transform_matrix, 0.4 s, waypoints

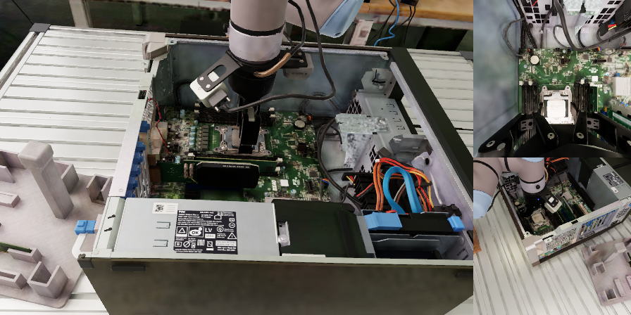R 335 -46 35, 0 0 -100, 100 0 0, 65. Camera 810 -105 492, -67 7 -73, 2 100 8
matrix: -0.001 1.000 0.001 0.335 1.000 0.001 0.000 -0.046 0.000 0.001 -1.000 0.035; gripper: 0.065

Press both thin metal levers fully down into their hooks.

matrix: -0.016 1.000 -0.003 0.335 1.000 0.016 0.001 -0.046 0.001 -0.003 -1.000 0.033; gripper: 0.064
